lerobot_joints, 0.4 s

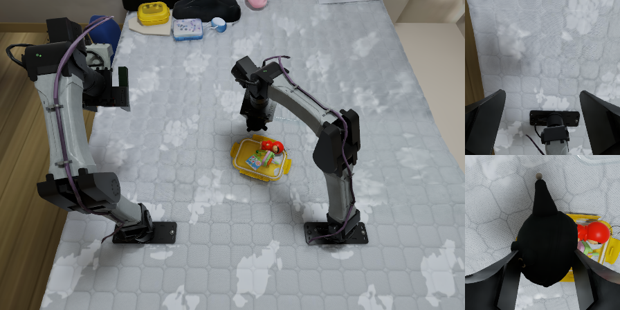R joints 38 121 115 -70 19 52, 366 -57 144, 39 -11 -91, -28 -96 0, 56. L joints 12 88 112 -88 4 10, 279 362 313, 46 2 -89, 2 -100 -1, 87. Camera -169 36 889, 46 -1 -89, 0 -100 1
{"right_j1.pos": 38.3, "right_j2.pos": 120.9, "right_j3.pos": 115.4, "right_j4.pos": -70.1, "right_j5.pos": 19.3, "right_j6.pos": 52.2, "right_grip.pos": 64, "left_j1.pos": 12.0, "left_j2.pos": 87.5, "left_j3.pos": 112.5, "left_j4.pos": -88.1, "left_j5.pos": 4.4, "left_j6.pos": 9.8, "left_grip.pos": 100}

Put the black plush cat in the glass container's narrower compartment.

{"right_j1.pos": 29.9, "right_j2.pos": 123.3, "right_j3.pos": 120.8, "right_j4.pos": -69.8, "right_j5.pos": 15.4, "right_j6.pos": 41.3, "right_grip.pos": 51, "left_j1.pos": 12.0, "left_j2.pos": 87.5, "left_j3.pos": 112.5, "left_j4.pos": -88.1, "left_j5.pos": 4.4, "left_j6.pos": 9.8, "left_grip.pos": 100}
